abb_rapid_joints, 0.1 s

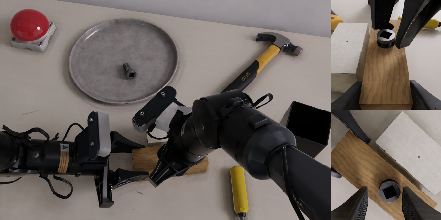R joints 30 113 -75 10 42 -28, 329 -27 75, 15 25 -96, 85 -52 -1, 37. L joints -19 122 -39 60 -55 -15, 312 41 43, 30 -83 -48, -94 -34 1, 48. Camera 92 -52 632, 50 9 -86, 19 -98 0
T_ROB_R: MoveAbsJ [30.2,113.0,-75.0,9.9,42.4,-27.6], vmax, fine, tool0;
T_ROB_R: g_MoveTo 37.4;
T_ROB_L: MoveAbsJ [-18.8,121.9,-39.1,60.0,-55.1,-15.3], vmax, fine, tool0;
T_ROB_L: g_MoveTo 48.1;

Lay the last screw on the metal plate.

T_ROB_R: MoveAbsJ [29.8,113.7,-74.8,10.1,41.1,-27.6], vmax, fine, tool0;
T_ROB_R: g_MoveTo 38.4;
T_ROB_L: g_MoveTo 5.0;
